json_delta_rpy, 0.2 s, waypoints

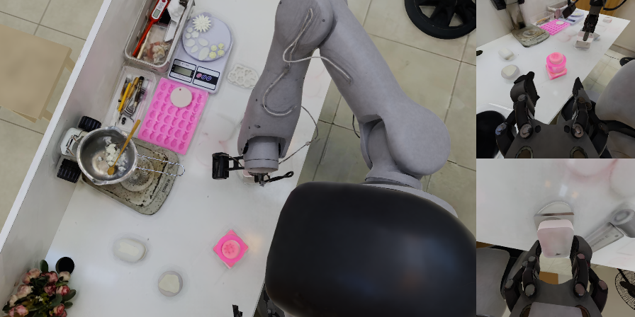R 241 -192 55, 0 0 -100, 34 -94 0, 59. L 148 146 133, 65 -71 -27, -74 -67 0, 68. Camera 228 9 1235, 6 -17 -98, -94 -33 0

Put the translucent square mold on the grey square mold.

{"right": {"position": {"x": -2.0, "y": 0.5, "z": -12.0}, "rotation": {"roll": 0.0, "pitch": 0.2, "yaw": 0.2}, "grip": 0.39}, "left": {"position": {"x": -0.1, "y": 0.0, "z": -0.1}, "rotation": {"roll": 0.0, "pitch": -0.1, "yaw": 0.1}, "grip": 0.57}}
